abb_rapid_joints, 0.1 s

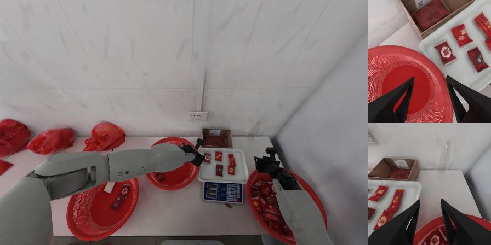R joints 17 -18 -6 102 -17 -31 2, 528 -367 182, 82 0 -57, 0 -100 0, 45. L joints 56 34 -96 -91 88 34 -30, 550 -4 151, 36 -27 -89, -62 -79 -1, 69. Torso joints -113. Base. Camera 159 61 912, 66 0 -75, 0 -100 0
T_ROB_R: MoveAbsJ [16.7,-18.0,-6.1,102.3,-17.5,-31.4,2.4], vmax, fine, tool0;
T_ROB_R: g_MoveTo 45.4;
T_ROB_L: MoveAbsJ [55.8,33.6,-95.9,-90.7,87.7,34.2,-30.4], vmax, fine, tool0;
T_ROB_L: g_MoveTo 69.3;
Set_torso [-112.5];
Set_base [0.0,0.0,0.0];

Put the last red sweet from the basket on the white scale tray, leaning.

T_ROB_R: g_MoveTo 45.5;
T_ROB_L: MoveAbsJ [55.7,37.3,-95.2,-91.9,81.3,36.3,-23.1], vmax, fine, tool0;
T_ROB_L: g_MoveTo 69.6;
